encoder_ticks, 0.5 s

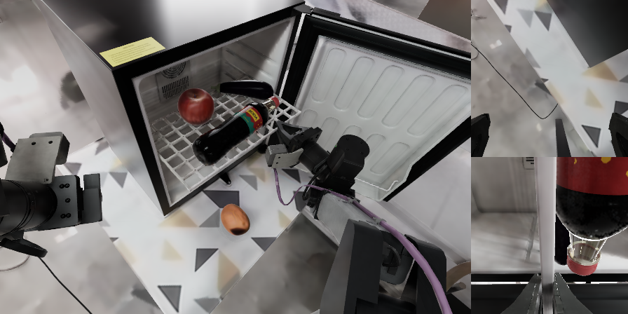R joints -27 94 47 47 -53 -90, 441 -225 270, 90 43 0, 0 0 100, 7. L joints 14 73 91 -79 5 12, 272 202 319, 49 3 -87, 2 -100 -2, 90. Camera 53 -3 697, 58 -18 -80, -18 -98 8
1741,3123,2587,2577,1447,1019,7,2205,2881,3085,1150,2106,2182,90

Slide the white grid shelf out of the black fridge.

1694,3085,2551,2580,1377,1021,3,2205,2881,3085,1150,2106,2182,90
